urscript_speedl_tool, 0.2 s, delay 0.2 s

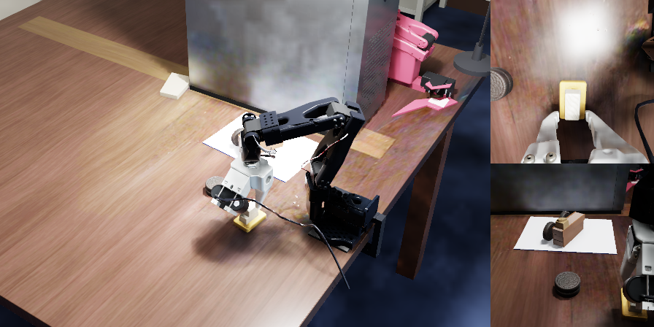R 11 780 898, 4 100 8, 76 2 -65, 27. Camera 833, 0 62 79, 100 0 0

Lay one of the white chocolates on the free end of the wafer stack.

speedl(in_tool([-0.001, -0.002, 0.009, -0.01, 0.01, 0.01]), a=5)
rq_move(197)
